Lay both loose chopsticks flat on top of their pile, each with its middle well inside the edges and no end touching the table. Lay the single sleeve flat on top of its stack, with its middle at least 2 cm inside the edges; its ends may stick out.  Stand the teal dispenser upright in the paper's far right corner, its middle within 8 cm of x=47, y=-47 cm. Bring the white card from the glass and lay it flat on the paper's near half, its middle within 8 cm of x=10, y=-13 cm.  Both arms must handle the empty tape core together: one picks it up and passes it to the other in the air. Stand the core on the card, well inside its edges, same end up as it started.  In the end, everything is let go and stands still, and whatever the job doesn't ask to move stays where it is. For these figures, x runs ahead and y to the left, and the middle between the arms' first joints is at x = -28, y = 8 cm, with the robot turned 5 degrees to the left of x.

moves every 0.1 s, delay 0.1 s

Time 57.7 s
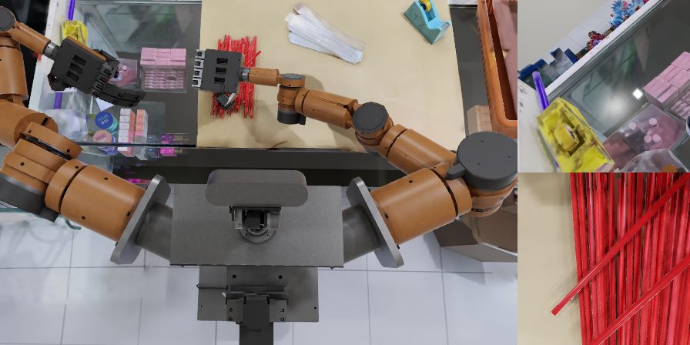C579 R455813385506600506568500427005e570754333 L367796393500582557600501499151e318756342

hold
hold
hold
R500500501500500500512
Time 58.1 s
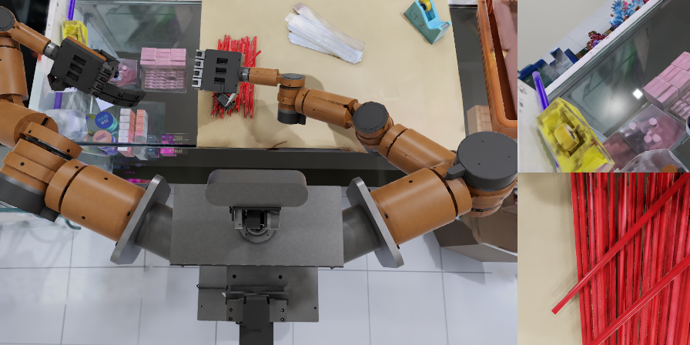C579 R455813385506600506568501427005e570754333 L367796393500582557600501499151e318756342

R500499501500500500512
R500498500
R500497500
R500492500
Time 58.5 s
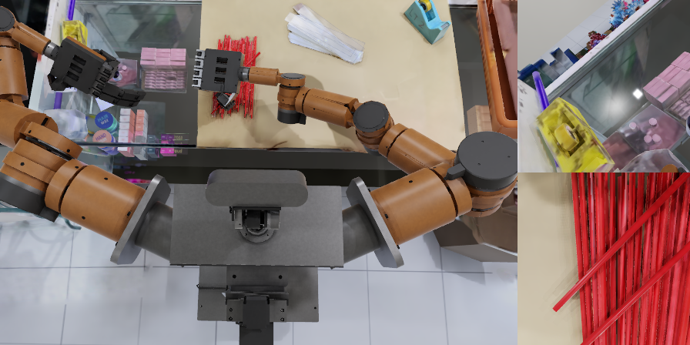C579 R455812385506600507568501427018e571754334 L367796393500582557600501499151e318756342

R500487500e509500508
R499481500
R500479500
R500488500
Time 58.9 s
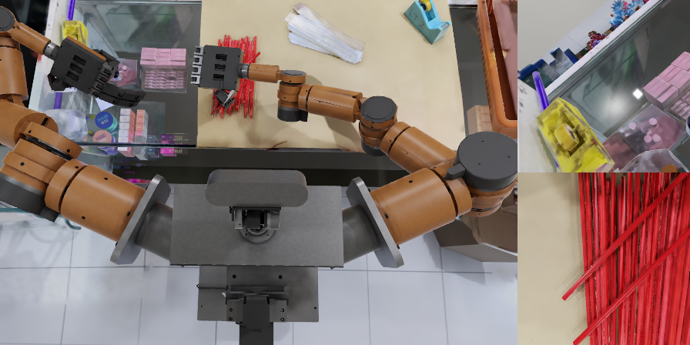C579 R455806385506600507568501427018e575753338 L367796393500582557600501499151e318756342

hold
hold
hold
R501495499501500499539 L502501500500496500460
